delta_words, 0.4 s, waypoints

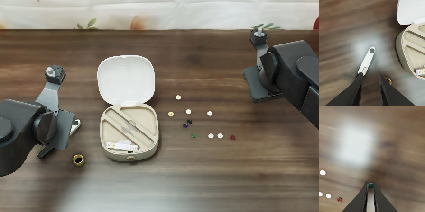R 212 723 471, -7 98 21, 97 2 25, 9. L -193 696 376, 11 90 41, 96 0 -26, 27. Camera 770, 0 85 52, 100 0 0

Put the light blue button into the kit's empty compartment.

R left 170 up 26 near 32 tipaway 6 ccw 19 tipleft 4 close 5 L right 0 open 1
